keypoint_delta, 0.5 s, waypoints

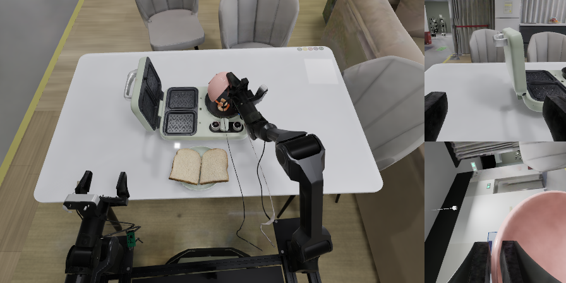R 51 677 664, -41 -17 90, -21 97 8, 6. L -321 687 291, 3 1 100, 100 3 -3, 83. Camera 884, -1 86 51, 100 2 0

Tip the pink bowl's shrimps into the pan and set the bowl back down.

R502502500502501502505489501
